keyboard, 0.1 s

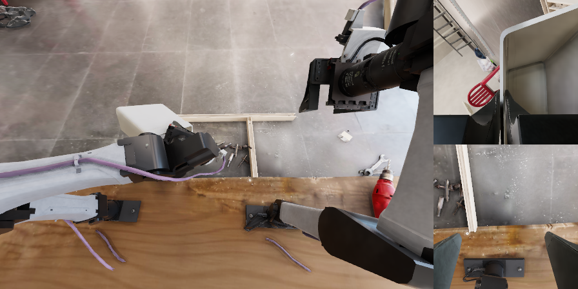R 259 315 233, 1 88 48, 100 1 -4, 87. L -135 410 241, -2 56 83, -43 74 -52, 4. Camera 618, -1 92 39, 100 2 0

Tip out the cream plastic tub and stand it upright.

L> a8 r3 w3 k2 l3 x4
